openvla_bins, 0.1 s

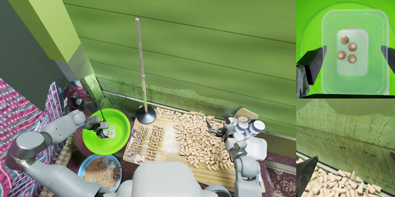R 376 109 1007, -24 -69 68, 96 -25 9, 101. L -273 234 1228, 43 40 81, 12 86 -49, 77. Camera 1176, -2 -50 -87

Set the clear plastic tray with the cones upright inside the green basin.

128 128 128 128 128 128 255 128 128 129 128 128 128 176
